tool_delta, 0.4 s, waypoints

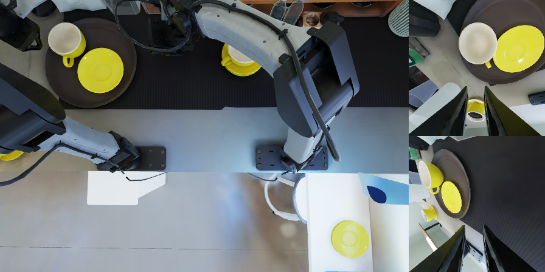R -141 596 283, -58 81 -3, 80 58 13, 31. L -437 547 286, -14 99 6, 85 15 -51, 29. Camera 997, -3 99 10, 100 3 0

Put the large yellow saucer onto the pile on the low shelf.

R507457557517496501499 L493506493496501499501
